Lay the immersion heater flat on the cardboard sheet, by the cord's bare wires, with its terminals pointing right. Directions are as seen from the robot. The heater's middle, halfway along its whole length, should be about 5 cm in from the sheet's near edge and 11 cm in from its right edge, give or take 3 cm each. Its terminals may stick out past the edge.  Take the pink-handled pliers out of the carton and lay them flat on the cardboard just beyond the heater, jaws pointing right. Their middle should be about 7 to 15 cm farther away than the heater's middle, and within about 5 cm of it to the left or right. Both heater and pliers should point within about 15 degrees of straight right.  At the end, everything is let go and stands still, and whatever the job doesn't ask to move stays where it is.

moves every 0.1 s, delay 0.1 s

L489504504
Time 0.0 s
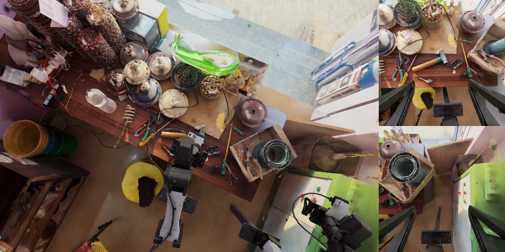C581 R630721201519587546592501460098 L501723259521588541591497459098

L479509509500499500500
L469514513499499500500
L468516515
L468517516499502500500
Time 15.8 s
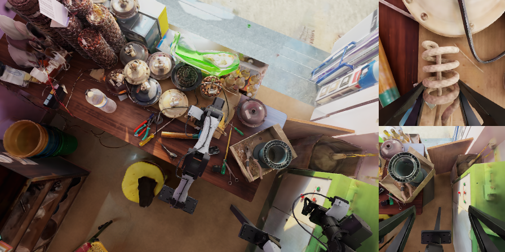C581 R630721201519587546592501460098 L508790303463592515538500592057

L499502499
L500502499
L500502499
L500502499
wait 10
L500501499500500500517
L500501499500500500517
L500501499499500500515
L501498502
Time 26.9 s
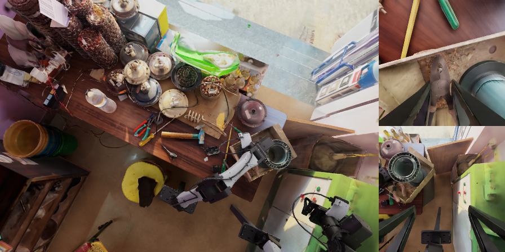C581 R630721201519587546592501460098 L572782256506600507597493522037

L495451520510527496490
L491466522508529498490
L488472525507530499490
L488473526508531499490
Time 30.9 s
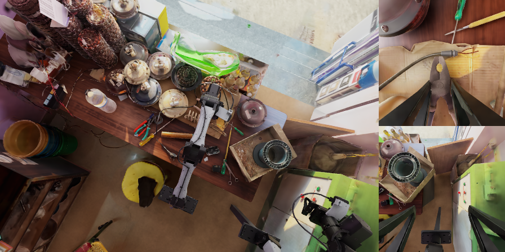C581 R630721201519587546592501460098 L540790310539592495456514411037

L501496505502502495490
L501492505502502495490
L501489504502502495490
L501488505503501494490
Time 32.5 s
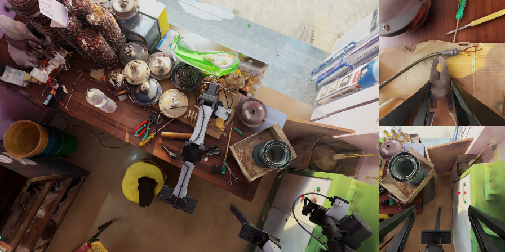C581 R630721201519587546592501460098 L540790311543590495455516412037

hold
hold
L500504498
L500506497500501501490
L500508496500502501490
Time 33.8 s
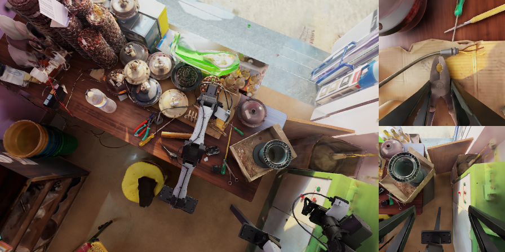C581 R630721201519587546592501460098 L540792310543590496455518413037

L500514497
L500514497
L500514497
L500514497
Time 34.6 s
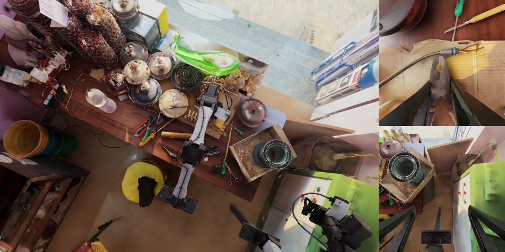C581 R630721201519587546592501460098 L540792310544590496455518413037

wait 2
L500501500500500500515
L500500500500500500515
L500500500500500500513
L499501497
L499501497
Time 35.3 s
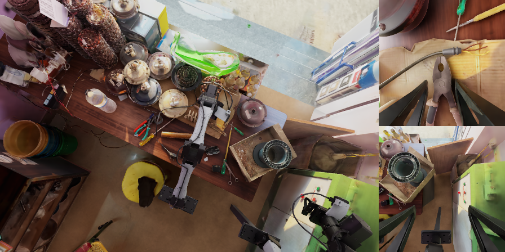C581 R630721201519587546592501460098 L540792311544590497454520413051

L500500498
L498489498500499501500
L496477498502499501500
L490459496505499503500
L484443495509498505500
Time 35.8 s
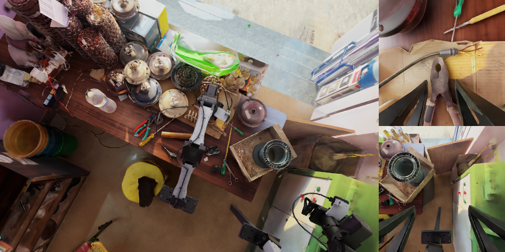C581 R630721201519587546592501460098 L540790310543590496454518413051

L476436492510499507500
L469437489510499509500
L468453491508499509500
L470467494506499509500
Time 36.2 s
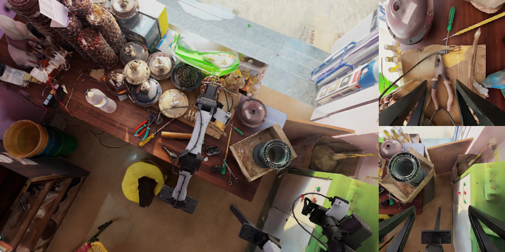C581 R630721201519587546592501460098 L533767305538592506453525415051

L479485498503499507500
L488496501502499505500
L493498504502500503500
L495497503
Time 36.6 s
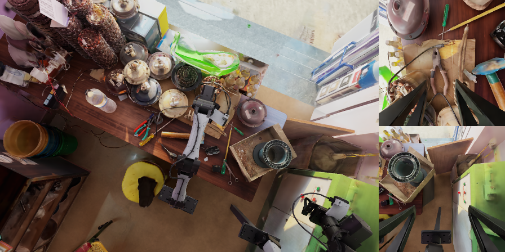C581 R630721201519587546592501460098 L529764304533594507452523415051

L496497503
L496497505
L497496504
L497496504
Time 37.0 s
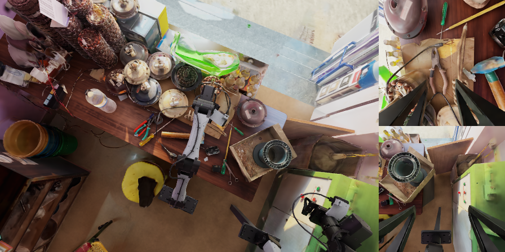C581 R630721201519587546592501460098 L528764304532594507452523415051

L498498503
hold
hold
L501502500
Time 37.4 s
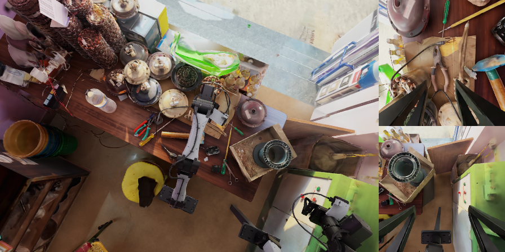C581 R630721201519587546592501460098 L528763305532594509452524416051

L501502500
L501503500
L501503500
L500504499
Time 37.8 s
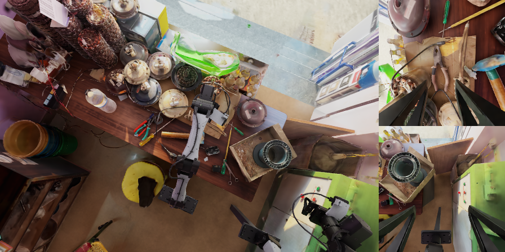C581 R630721201519587546592501460098 L528762305532594509452525416051

L501503499
L500503499
L500503499
L500503499
L500503499
L500503499
L500503499
L500503499
L500503500
L500503499
L500503499
L500503499
L500502499
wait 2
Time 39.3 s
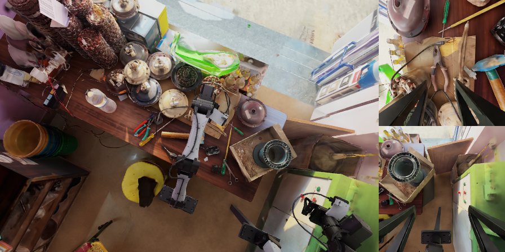C581 R630721201519587546592501460098 L527763305532594509452524416051

hold
hold
hold
hold
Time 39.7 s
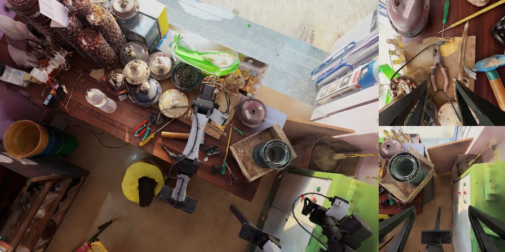C581 R630721201519587546592501460098 L527763305532594509452524416051

done
